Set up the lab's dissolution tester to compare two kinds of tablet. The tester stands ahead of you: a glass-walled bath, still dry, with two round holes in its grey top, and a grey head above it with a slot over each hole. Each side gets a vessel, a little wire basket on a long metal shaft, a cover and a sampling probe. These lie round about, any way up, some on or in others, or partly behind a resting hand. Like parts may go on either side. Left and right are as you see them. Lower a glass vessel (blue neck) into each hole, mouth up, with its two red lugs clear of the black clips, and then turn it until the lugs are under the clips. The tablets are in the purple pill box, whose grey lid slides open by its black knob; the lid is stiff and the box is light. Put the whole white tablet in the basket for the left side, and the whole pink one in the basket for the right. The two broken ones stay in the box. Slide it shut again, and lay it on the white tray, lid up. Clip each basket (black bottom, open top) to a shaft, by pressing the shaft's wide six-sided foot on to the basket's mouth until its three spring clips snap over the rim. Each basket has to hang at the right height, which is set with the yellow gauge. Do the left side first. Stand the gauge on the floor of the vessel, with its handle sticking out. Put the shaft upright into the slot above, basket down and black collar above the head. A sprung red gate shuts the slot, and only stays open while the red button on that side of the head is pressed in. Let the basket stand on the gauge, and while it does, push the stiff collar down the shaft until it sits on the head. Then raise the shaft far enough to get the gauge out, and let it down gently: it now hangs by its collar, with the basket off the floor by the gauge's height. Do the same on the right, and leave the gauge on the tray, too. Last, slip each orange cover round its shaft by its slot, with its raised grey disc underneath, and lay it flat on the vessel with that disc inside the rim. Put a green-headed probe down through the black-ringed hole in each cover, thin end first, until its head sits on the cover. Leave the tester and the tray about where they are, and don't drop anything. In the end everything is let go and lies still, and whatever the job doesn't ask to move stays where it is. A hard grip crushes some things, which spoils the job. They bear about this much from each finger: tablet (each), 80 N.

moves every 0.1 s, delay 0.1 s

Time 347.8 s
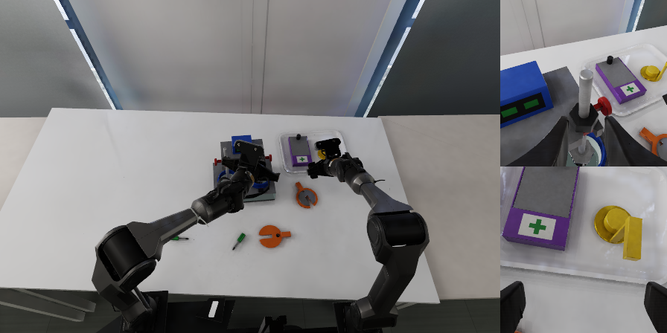C556 R569718397498583556597488521093 L509682383530549582594500466029

R482502468480492496500
R481503467480491497500
R482504468480492497500
R488502478486494498500
R490504480488495499500
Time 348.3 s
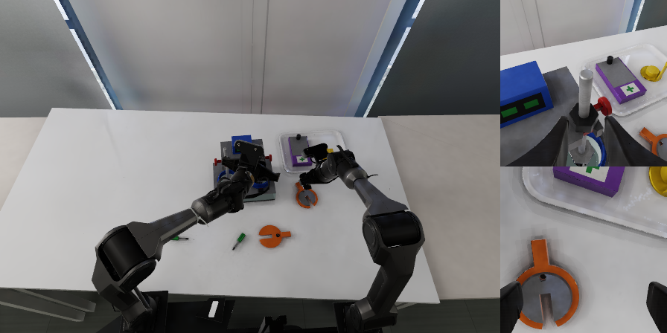C556 R561720384497595530593492535095 L509682383530549582594500466029

R490504482489495499500
R490505483489495499500
R492504486490495499500
R494505490493496500500
R496505494496498500500
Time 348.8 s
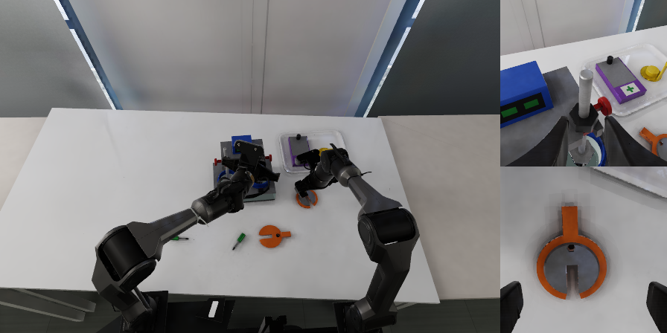C556 R557722377496599515591497542095 L509682383530549582594500466029

R497506496497499500500
R498507497
R498508496497499499500
R498508496497498499500
R498507496497499500500
